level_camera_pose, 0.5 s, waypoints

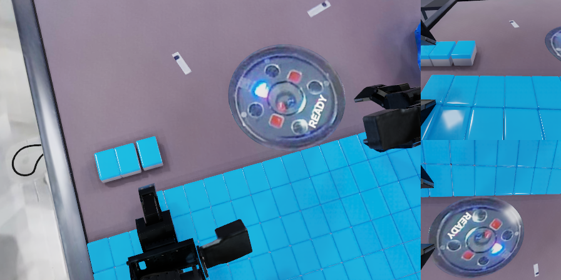R 267 825 326, -42 86 27, -23 -39 89, 65. L -97 866 185, -21 68 70, 20 74 -65, 65. Camera 925, 0 94 33, 100 0 0
R567706331458586527477461589065 L476716296479568570520574435065

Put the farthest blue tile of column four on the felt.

R567706331458586527477461589066 L474718303483576562522565427066
